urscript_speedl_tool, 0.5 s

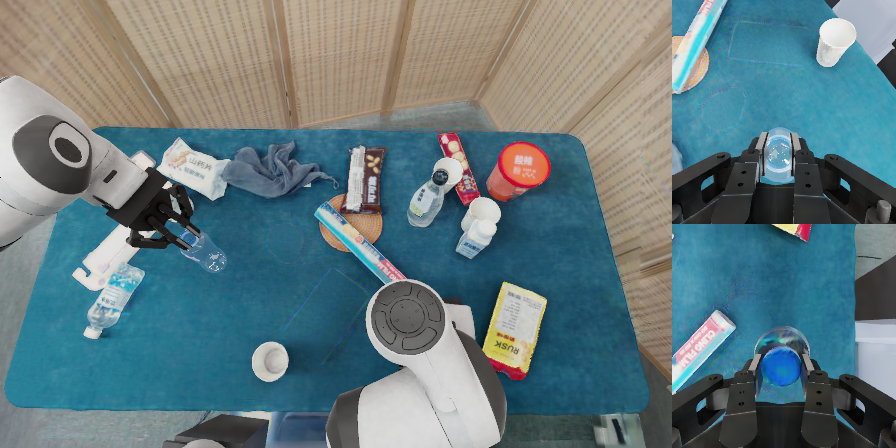R 126 671 41, 18 98 0, -3 1 -100, 32. L -272 634 217, 42 87 -26, -51 0 -86, 19. Camera 849, 1 93 36, 100 -1 0

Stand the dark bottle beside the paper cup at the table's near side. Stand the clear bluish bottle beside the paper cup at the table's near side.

speedl(in_tool([-0.066, 0.017, -0.018, 0.00, 0.00, 0.00]), a=5) # right
rq_move(255) # right
speedl(in_tool([0.059, 0.079, 0.027, 0.00, -0.01, 0.00]), a=5) # left
rq_move(255) # left
